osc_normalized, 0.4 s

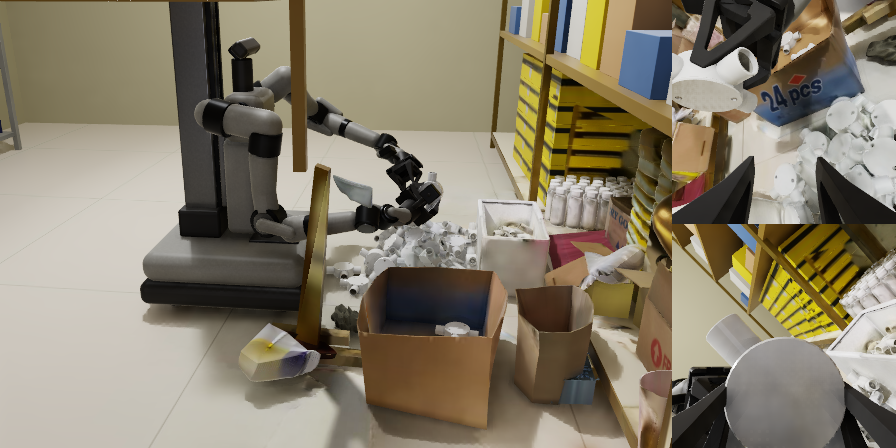R 532 -54 343, 53 81 24, 67 -23 -70, 63. L 472 62 326, 18 -88 -44, -78 14 -60, 39. Camera 462 -1811 885, -11 93 -34, 99 11 0

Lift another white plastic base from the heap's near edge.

[0.101, -0.183, -0.081, -0.276, 0.163, -0.342, 0.49, -0.137, -0.137, -0.282, 0.323, 0.171, 0.088, 0.13]
